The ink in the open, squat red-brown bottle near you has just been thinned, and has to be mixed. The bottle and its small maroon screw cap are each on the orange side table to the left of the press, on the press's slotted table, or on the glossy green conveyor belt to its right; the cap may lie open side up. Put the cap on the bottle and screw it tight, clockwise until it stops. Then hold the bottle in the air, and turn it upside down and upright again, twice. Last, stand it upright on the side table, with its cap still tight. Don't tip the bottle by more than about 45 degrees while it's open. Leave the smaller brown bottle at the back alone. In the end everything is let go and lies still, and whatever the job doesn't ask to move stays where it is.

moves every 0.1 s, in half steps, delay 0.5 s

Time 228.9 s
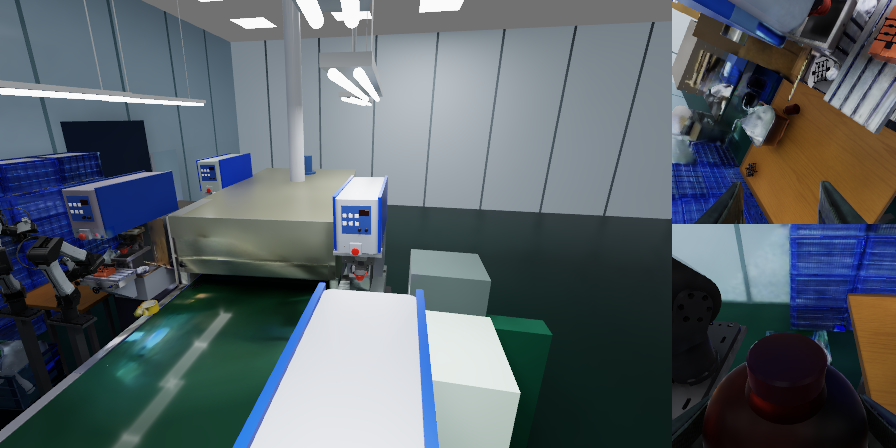C518 R128706651406533499500504600070 L101650672533547582538573442037

R433516590521526476490
R432510594524530482490
R431504599525532486490
R429500601526534490490
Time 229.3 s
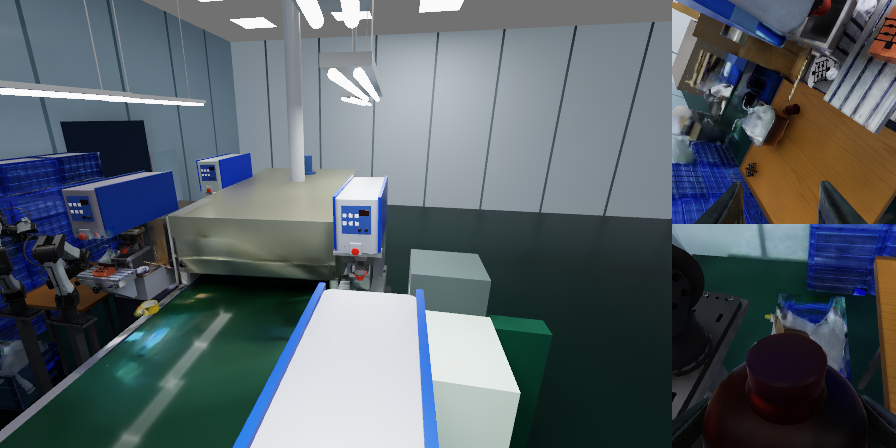C518 R117712654414550493495505600070 L101650672533547582538573442037

R428494605528538495490
R427490610531540499490
R430488611531542501490
R429484616532542505490
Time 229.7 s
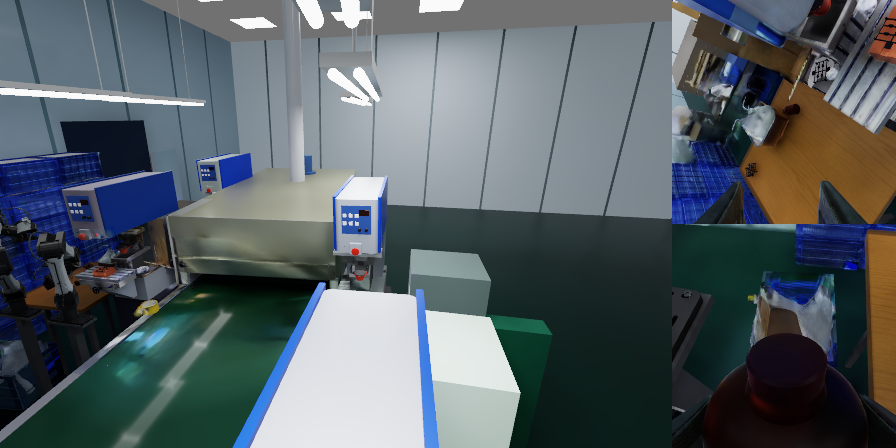C518 R107716661420560499501502600070 L101650672533547582538573442037

R429480618533544509490
R430478620533546511490
R434478621534548513490
R437478624534550514490
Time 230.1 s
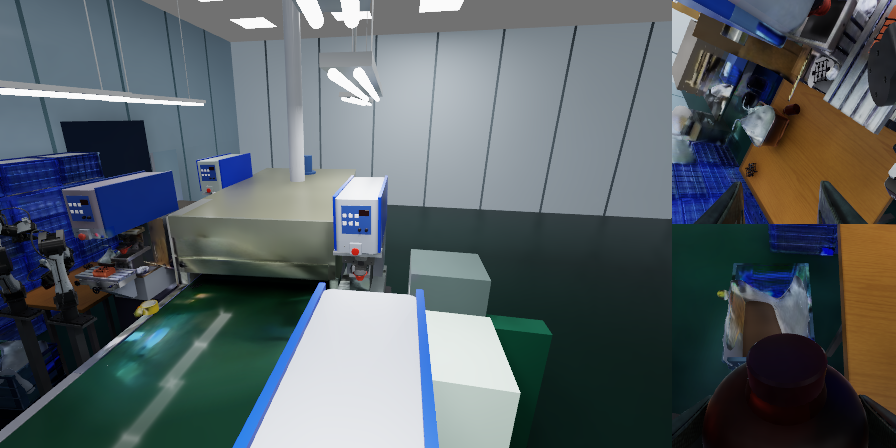C518 R097720669424564510511497599070 L101650672533547582538573442037

R442478627533552519490
R446478628534552521490
R452480627534554521490
R456478626536554522490
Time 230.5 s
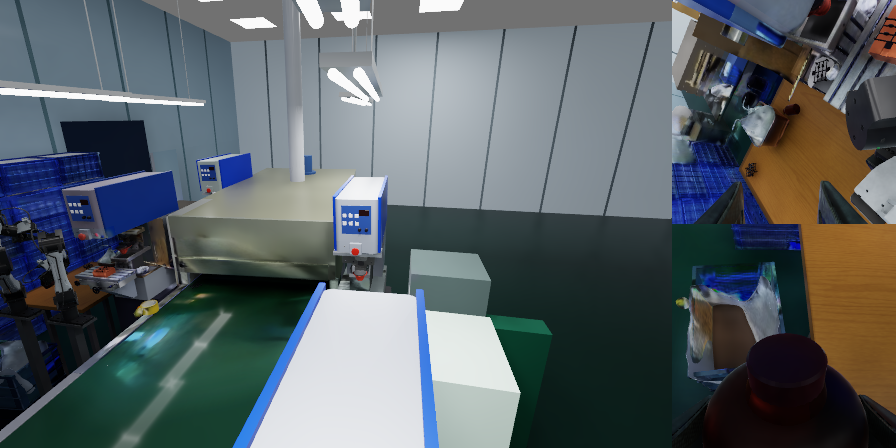C518 R088724680428565524524492597070 L101650672533547582538573442037

R459478623537556524490
R463480622537556526490
R469484618538558530490
R472484616538560532490
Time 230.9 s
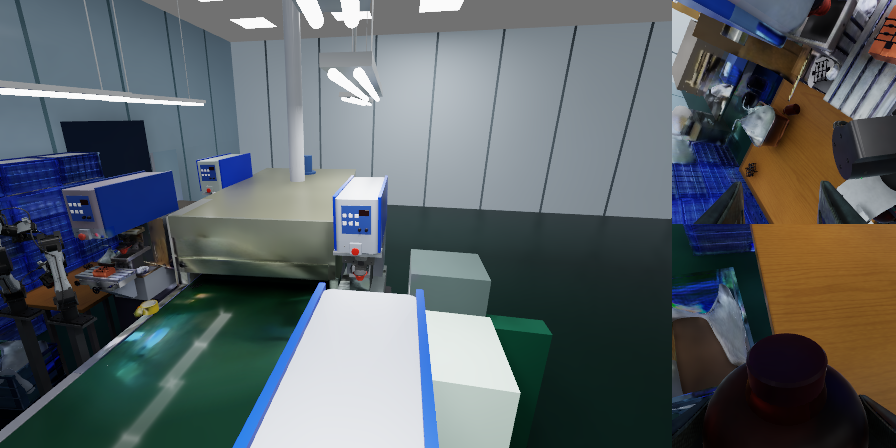C518 R082731692433563539540487591070 L101650672533547582538573442037

R479486610539560534490
R482486605540562538490
R490488597540562540490
R497490591541562542490
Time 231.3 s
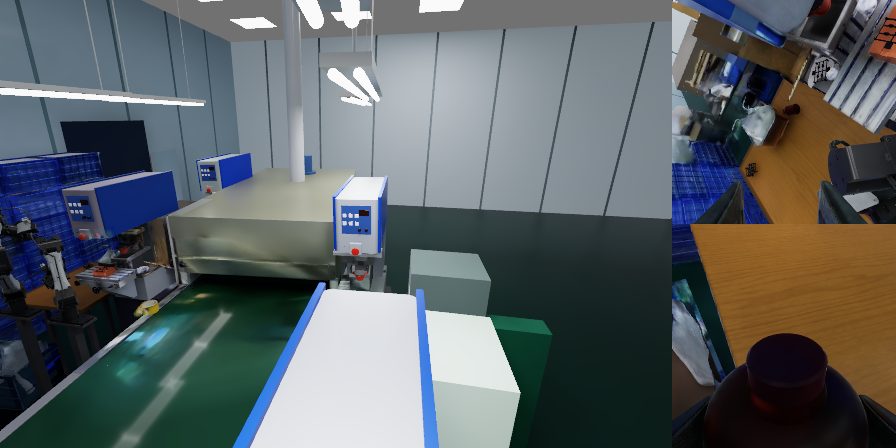C518 R077739703440559553556484581070 L101650672533547582538573442037

R504494579539562544490
R511494571540562546490
R517496562540560546490
R521496553540558546490
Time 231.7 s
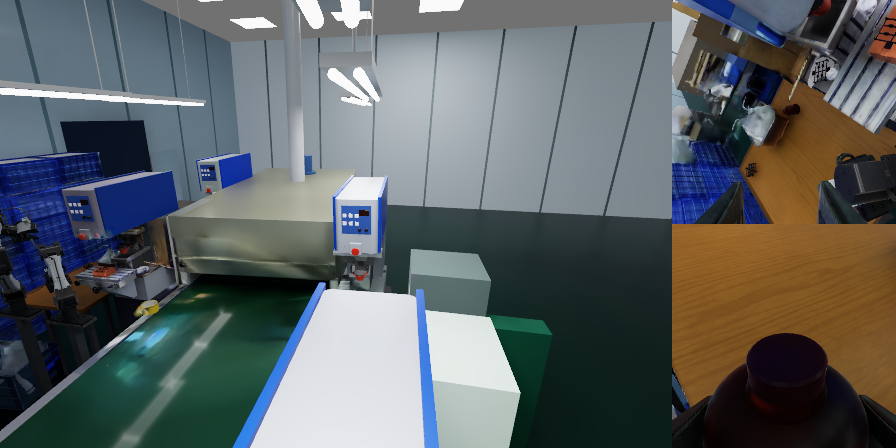C518 R074750714449552568572482567070 L101650672533547582538573442037

R524492542537552543490
R527482535534546541490
R527474528534542537490
R527474520527536528490
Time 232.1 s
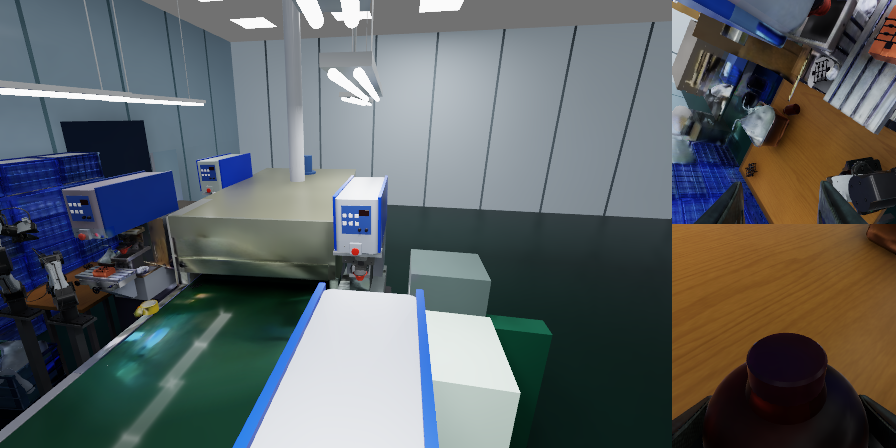C518 R075763720459543580585485551070 L101650672533547582538573442037

R528482514522532524490
R529490508519528518490
R529496508516526517490
R530502503516526515490
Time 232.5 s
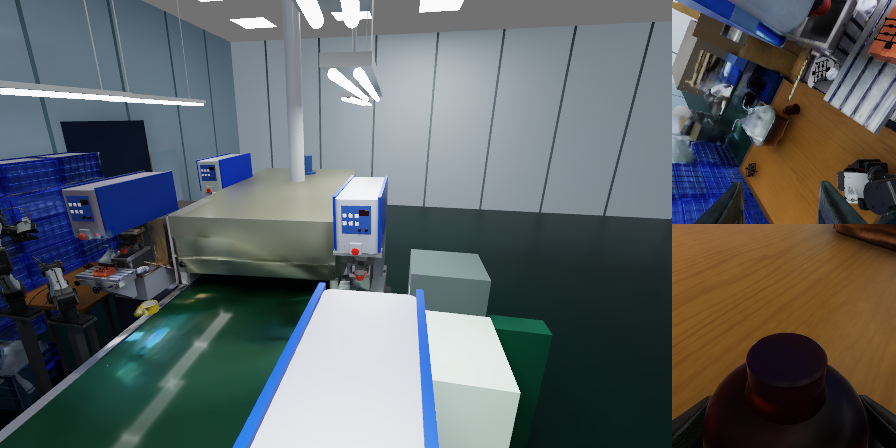C518 R075770724466532588592491539070 L101650672533547582538573442037

R529506501513524513490
R531512499511524512490
R533516498509524510490
R534520496508522508490
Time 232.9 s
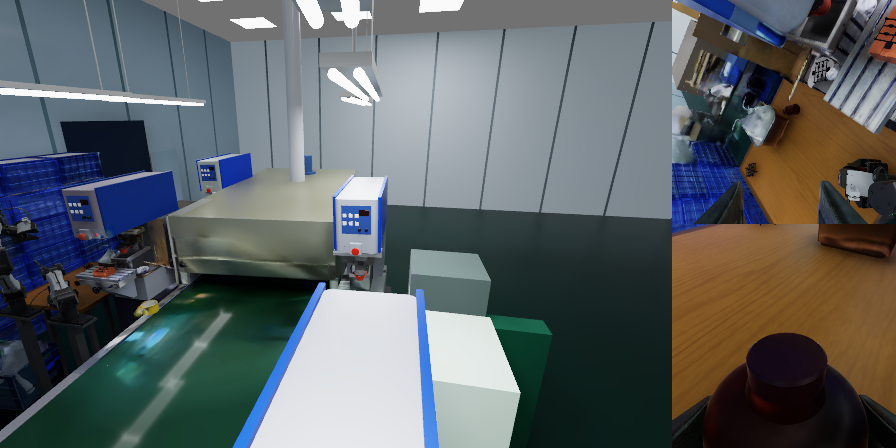C518 R076770725468526591594495534070 L101650672533547582538573442037

R534520494506522507490
R533518492505520505490
R533518492505520503490
R533518492504520501490
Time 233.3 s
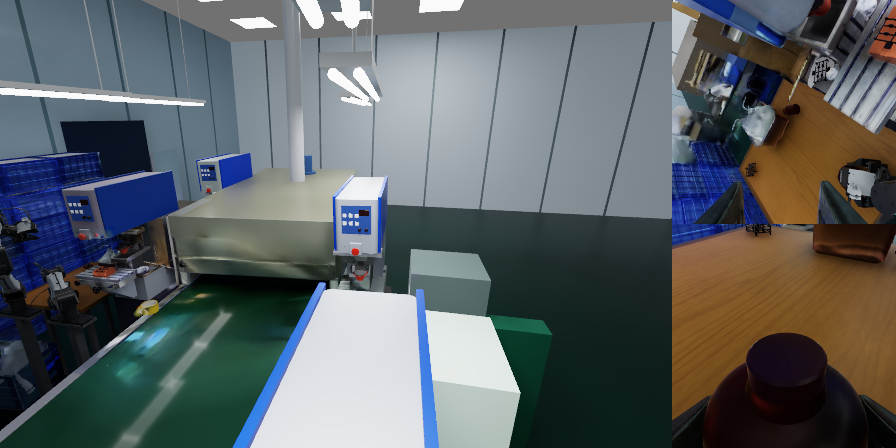C518 R076770726469523592595497532070 L101650672533547582538573442037

R533518492504520501490
R533518492504520501490
R532518495502520501490
R530516497500518500490
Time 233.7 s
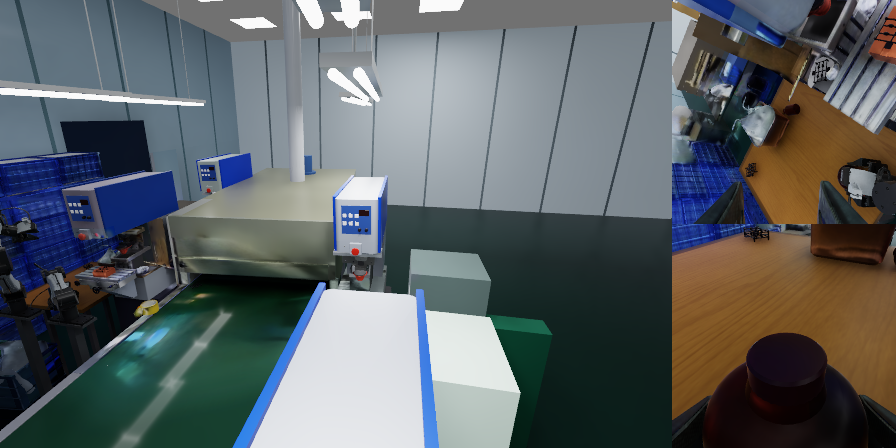C518 R076770726469521593595499532070 L101650672533547582538573442037

R527516500498514499490
R523516501497510497490
R519516502497508497490
R515516501497504497490
R510514500497502495490
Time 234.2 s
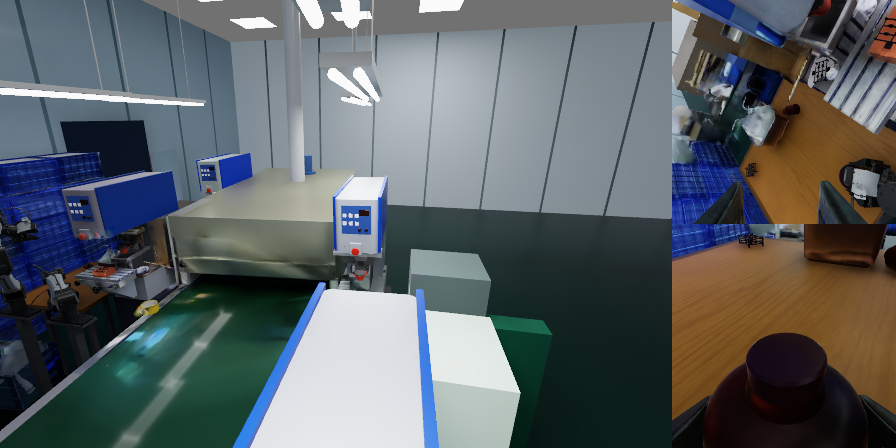C518 R077771725473517595596500528070 L101650672533547582538573442037

R506514499495500495490
R503514497495500495490
R503514497
R503514497
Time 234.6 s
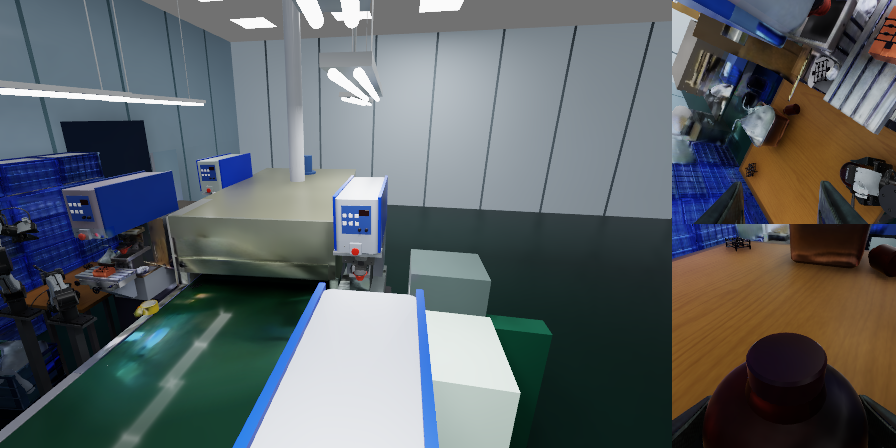C518 R079771726477517596597501523070 L101650672533547582538573442037

R503514497
R503514495
R503512495
R503512497
R503510497
R503510497
R501510496
R501510498
R501510498
R501510498
R501510498
R502510500
R504510499
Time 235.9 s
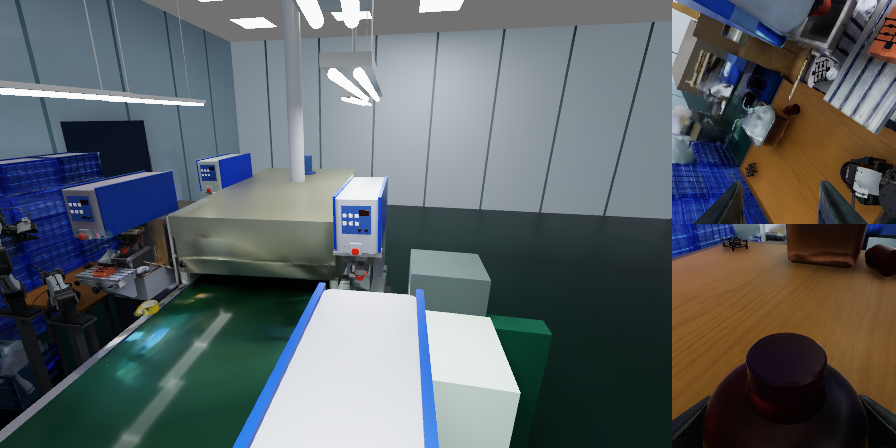C518 R079771726477517596597500523070 L101650672533547582538573442037

R500506498497500497514
R498502499498500499506
R498496500500500498527
R489478507506498501520
R487476505506496499513
R485476506506494499500
R485476506506494499500
R485476506506494499500
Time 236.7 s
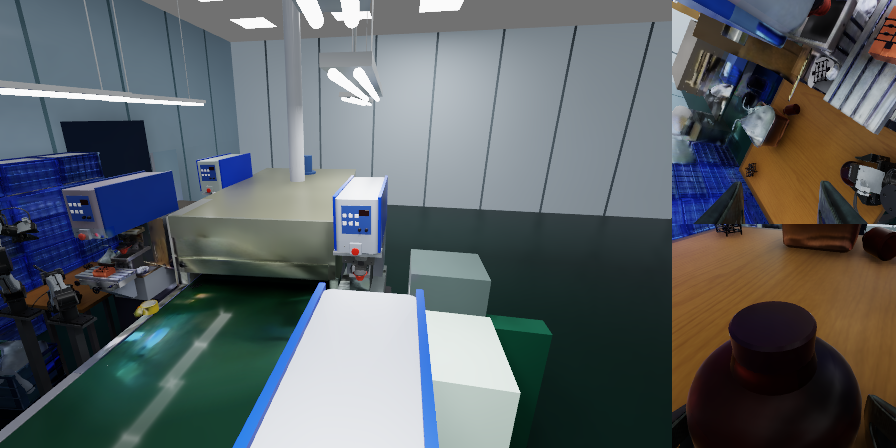C518 R081774725479521596598501521086 L101650672533547582538573442037

R486458493506494499500
R490440482506494499500
R490416476508494500500
R480392478513494501500
R470360487516494506500
R460358503521494511500
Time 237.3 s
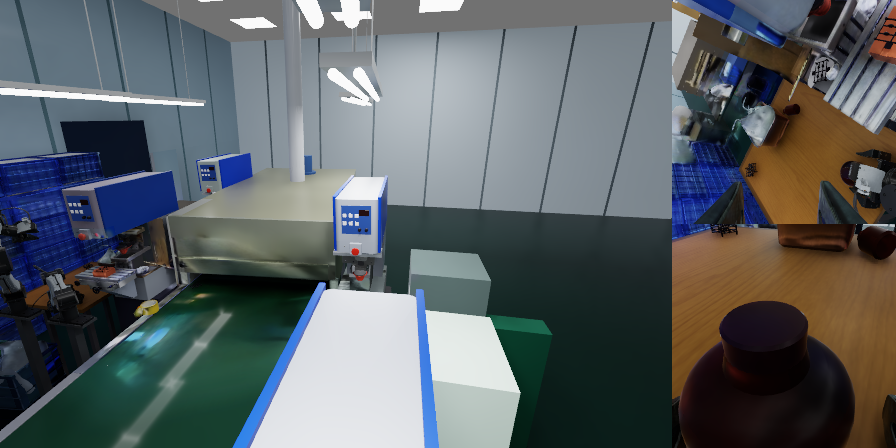C518 R082774725480522596598501520098 L101650672533547582538573442037

R452360522527494520500
R446364533531496526500
R450342524531496526500
R450342524531496528500
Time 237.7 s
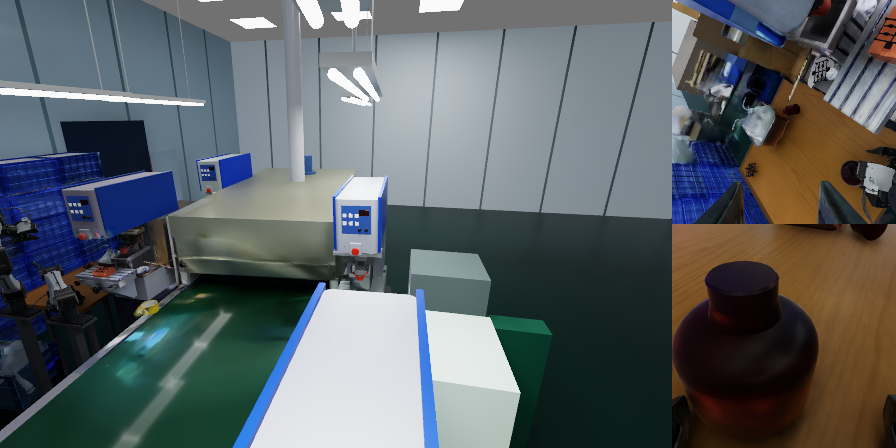C518 R087775717482532593598493521098 L101650672533547582538573442037

R447340529534496529500
R442348534534496531500
R446362531534496529500
R448366531532496529500
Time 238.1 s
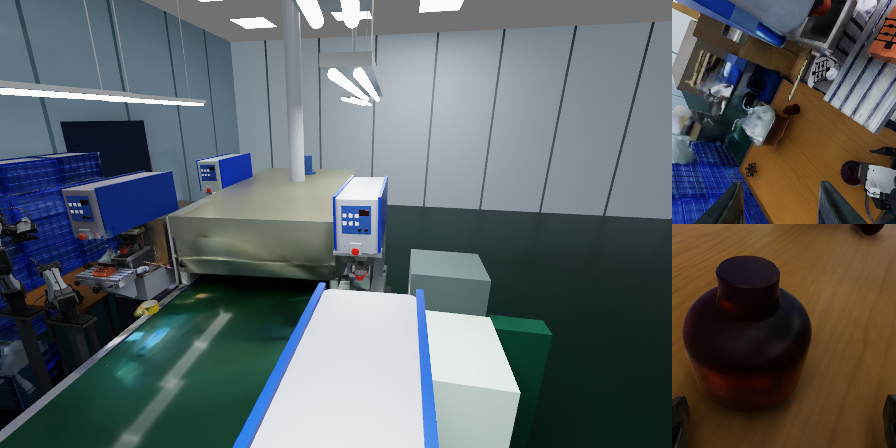C518 R088774715483535592597490522098 L101650672533547582538573442037

R448364531532496529500
R449370529532496529500
R457388527529496528500
R472422519522498524500
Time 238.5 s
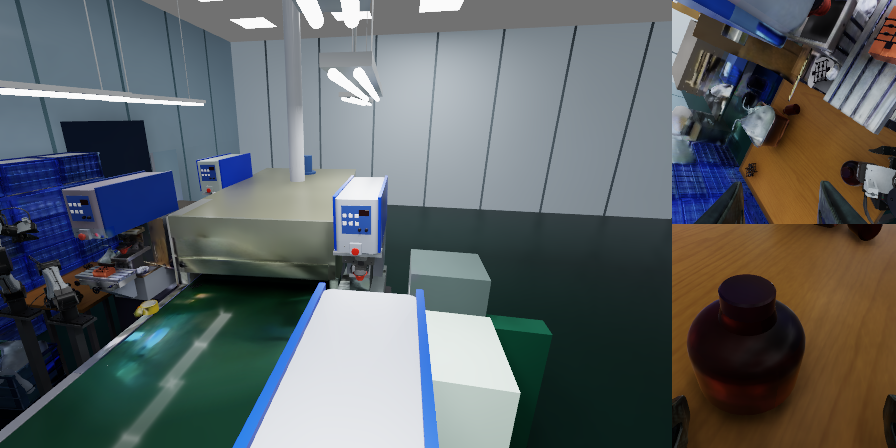C518 R088770715483535592597490522098 L101650672533547582538573442037

R488458509514500515500
R497480505509500510500
R499488502506500507500
R500494500503500505500
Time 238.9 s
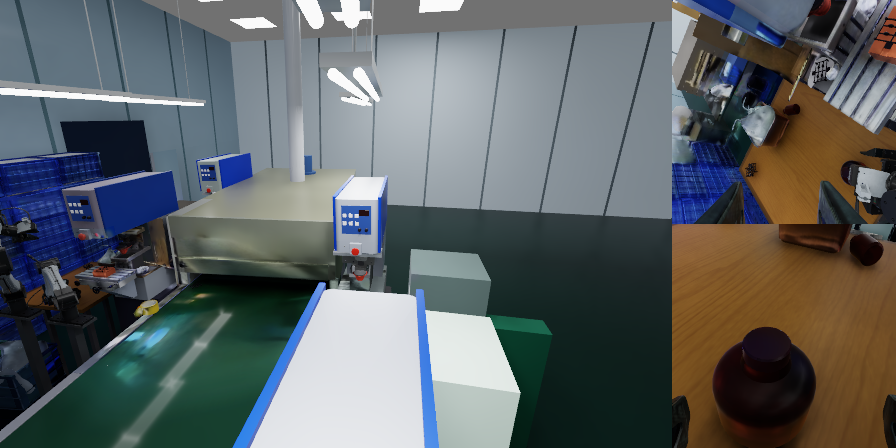C518 R082759718480527594597494523098 L101650672533547582538573442037

hold
R502506500
R502508500
R502510500
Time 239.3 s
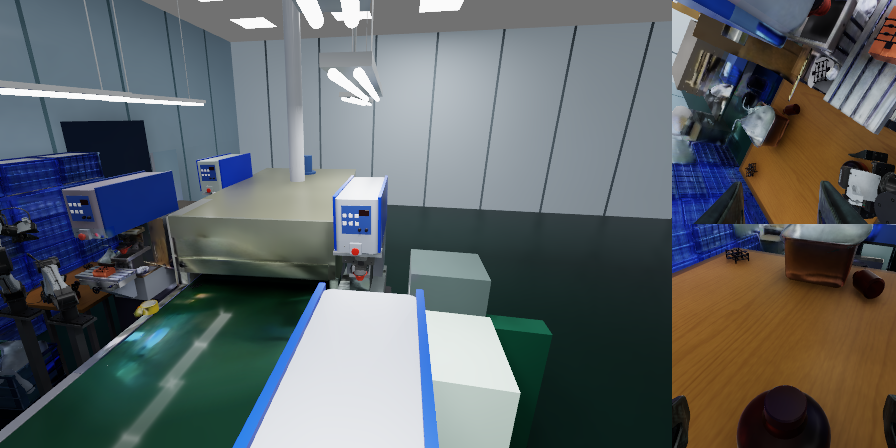C518 R081754719478520595597498523098 L101650672533547582538573442037

R502510500
R502510500
R502510500
R502508500
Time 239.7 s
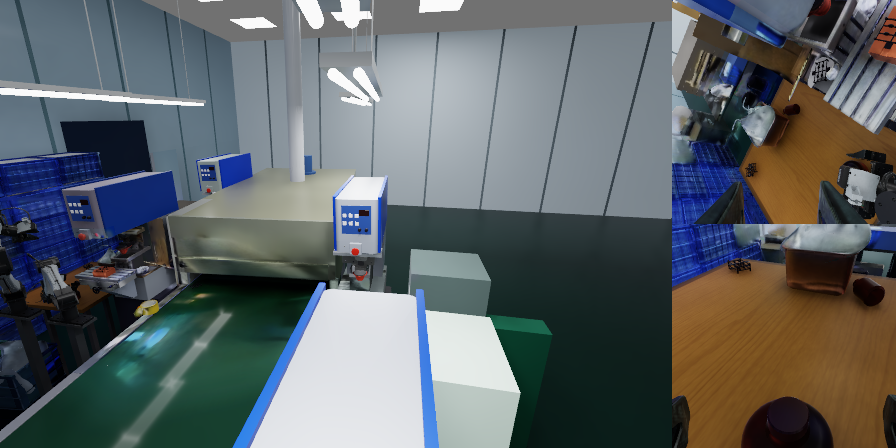C518 R081752719478518596597499523098 L101650672533547582538573442037

R502508500
R502508500
R502508500
R502508500
R502508500
R502506500
R502506500
R502504500
R502504500
R502504500
hold
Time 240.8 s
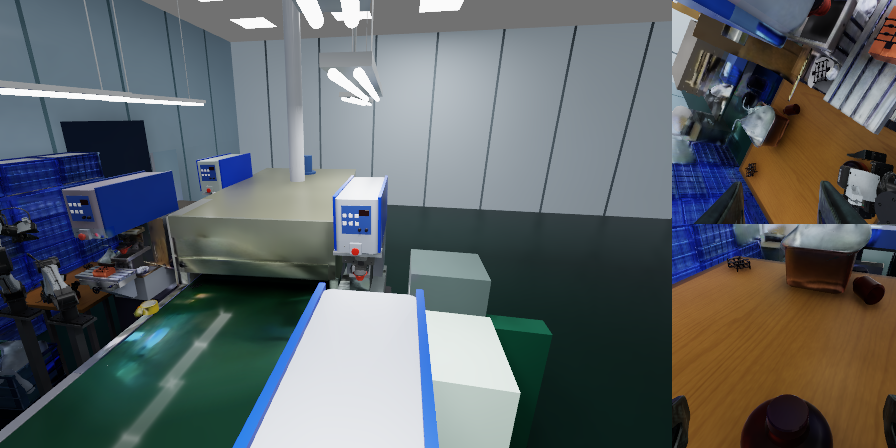C518 R081753719478519596597499523098 L101650672533547582538573442037

done
